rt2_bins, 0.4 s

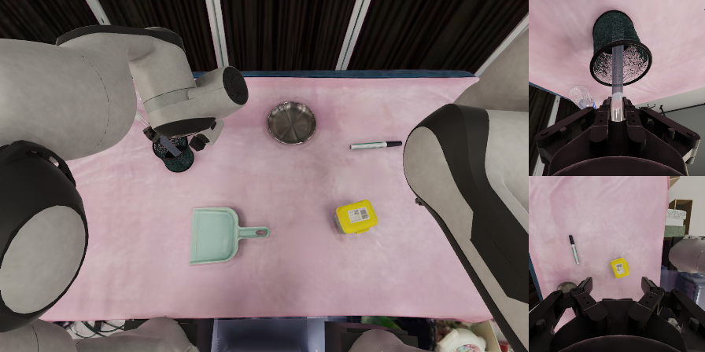R 336 -248 305, 0 2 -100, -100 0 0, 85. L 503 309 134, 11 71 -70, -95 29 14, 19. Camera 112 4 850, 36 3 -93, 5 -100 -1

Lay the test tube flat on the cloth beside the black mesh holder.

0 128 128 128 128 128 128 0 133 140 165 126 130 128 255
